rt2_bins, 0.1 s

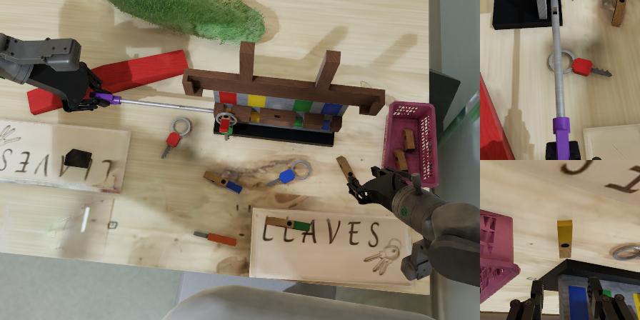R 349 -137 71, 46 29 -84, -54 84 0, 39. L 410 353 92, 4 -71 -71, -100 -6 0, 10. Camera 130 53 841, 27 5 -96, 17 -99 0

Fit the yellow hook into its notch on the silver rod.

0 127 129 126 129 127 130 114 128 128 128 128 128 128 255
